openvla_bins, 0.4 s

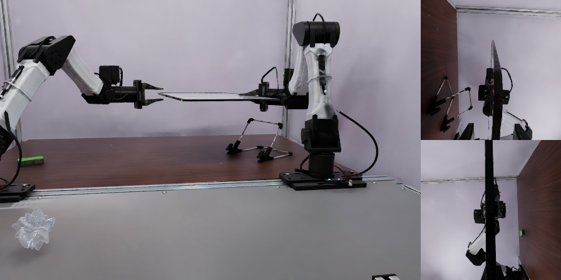R 114 -157 1227, -96 -7 28, -3 99 16, 4. L -186 -168 1265, 92 -6 38, -1 -99 -14, 34. Camera 270, 0 -98 -18

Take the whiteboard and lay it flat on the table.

128 128 128 128 128 128 0 136 127 131 128 128 129 93
